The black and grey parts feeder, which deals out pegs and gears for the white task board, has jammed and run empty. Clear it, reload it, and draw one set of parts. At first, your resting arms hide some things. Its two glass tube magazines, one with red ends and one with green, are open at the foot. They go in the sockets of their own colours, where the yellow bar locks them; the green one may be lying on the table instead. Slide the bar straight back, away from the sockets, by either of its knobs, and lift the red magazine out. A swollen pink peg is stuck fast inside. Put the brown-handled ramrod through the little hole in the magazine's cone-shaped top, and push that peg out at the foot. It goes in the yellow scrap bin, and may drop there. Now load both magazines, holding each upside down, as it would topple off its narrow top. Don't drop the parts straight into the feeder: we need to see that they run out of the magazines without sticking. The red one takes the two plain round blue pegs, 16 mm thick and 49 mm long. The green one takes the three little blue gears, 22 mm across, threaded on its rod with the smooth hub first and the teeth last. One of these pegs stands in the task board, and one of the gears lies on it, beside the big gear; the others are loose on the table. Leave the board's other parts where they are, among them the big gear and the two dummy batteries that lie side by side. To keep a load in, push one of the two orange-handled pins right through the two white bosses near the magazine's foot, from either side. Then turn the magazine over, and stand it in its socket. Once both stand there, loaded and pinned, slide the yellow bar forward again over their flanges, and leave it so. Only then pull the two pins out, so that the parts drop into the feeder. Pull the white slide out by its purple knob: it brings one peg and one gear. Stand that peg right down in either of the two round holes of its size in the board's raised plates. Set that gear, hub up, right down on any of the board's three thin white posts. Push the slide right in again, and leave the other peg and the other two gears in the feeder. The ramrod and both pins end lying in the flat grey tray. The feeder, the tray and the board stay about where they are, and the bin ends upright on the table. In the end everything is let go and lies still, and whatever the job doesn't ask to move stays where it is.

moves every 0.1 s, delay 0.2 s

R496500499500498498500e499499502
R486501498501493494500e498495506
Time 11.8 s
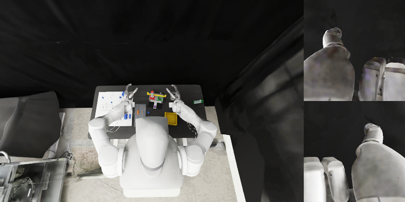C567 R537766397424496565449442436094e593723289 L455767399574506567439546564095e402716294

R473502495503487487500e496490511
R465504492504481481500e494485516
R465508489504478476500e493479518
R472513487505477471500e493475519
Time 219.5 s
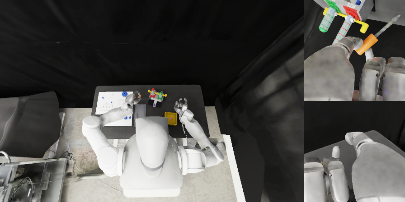C567 R568766369527495596573436476024e601738249 L467775381561568540458485589013e396704295

hold
L504503497500503502490e502500502
L514511490500509507490e506498506
L524520480501518515490e511496511
L528528472502525522490e515493515
L524535467503530528490e520490518
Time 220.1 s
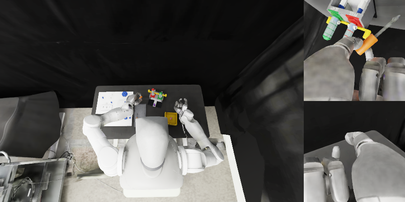C567 R568766369527495596573436476024e601738249 L471779378559574534469482593013e398703297

L514539466504532532490e522487519
L500538470505532534490e523485519
L487534477506531535490e523484517
L477527486508529534490e522484514
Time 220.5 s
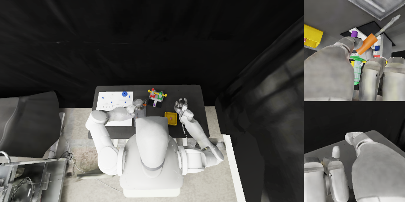C567 R568766369527495596573436476024e601738249 L478795363532593517523475594013e406699304

L473519494508524529490e519485512
L477511500506518522490e515488508
L485505502504510513490e509493505
L495502501502504505490e504497502
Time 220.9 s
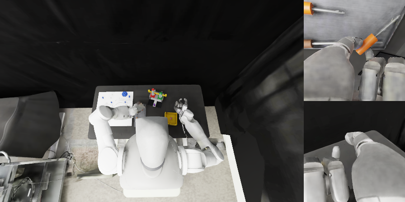C567 R568766369527495596573436476024e601738249 L468805358494597522566488574013e414693310

hold
hold
hold
hold
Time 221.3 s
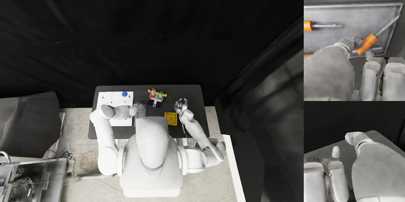C567 R568766369527495596573436476024e601738249 L465806358487596525571491569013e416692311

L501506501499498499490
L502511501499497499490
L503513500499497499490
L502509500
L501506499
L501503500
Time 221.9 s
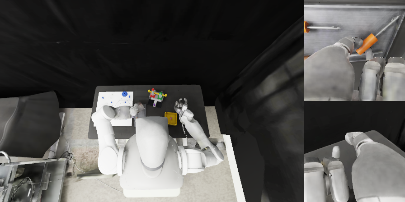C567 R568766369527495596573436476024e601738249 L466810359487596524569491572013e417695311

hold
L501500500500500500515
L501500500500500500515
L500500500500500500512
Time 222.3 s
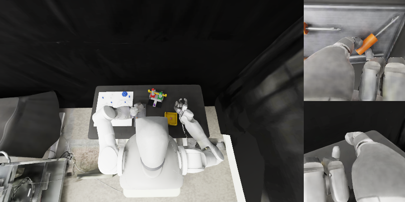C567 R568766369527495596573436476024e601738249 L466811359487596524568491572013e418696311

hold
hold
hold
hold
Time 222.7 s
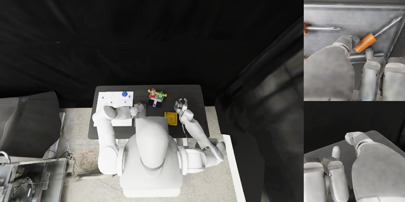C567 R568766369527495596573436476024e601738249 L466811359487596524568491572023e418696311

L500494500500500500507
L500488500500500500507
L500490501
L499490501
L499488500
L499490501
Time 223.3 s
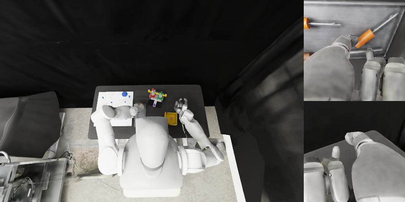C567 R568766369527495596573436476024e601738249 L466808359488596524569491572029e417693311

L499489501
L500487500
L500486501
L499487501
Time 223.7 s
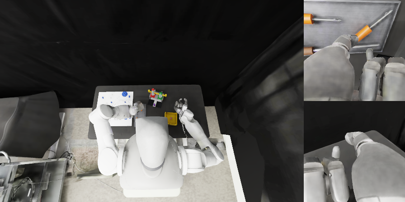C567 R568766369527495596573436476024e601738249 L466803359488596524568491572029e415689310

L499486500
L499487500
L499493501
L500498500
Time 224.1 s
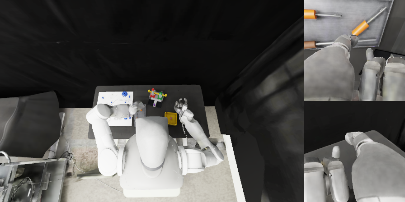C567 R568766369527495596573436476024e601738249 L466797359488596524568491572029e413685310

hold
hold
L503498506500499499500e501501501
L511494520501494497500e505506502
L522490536501487493500e509513503
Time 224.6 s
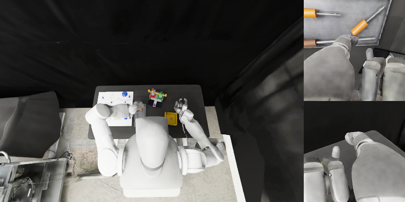C567 R568766369527495596573436476024e601738249 L466796359488596524568491573029e413684310

L530485547500481488500e513519504
L534480551498477483500e515523504
L533478552495474480500e517525503
L528479549492472477500e518527502
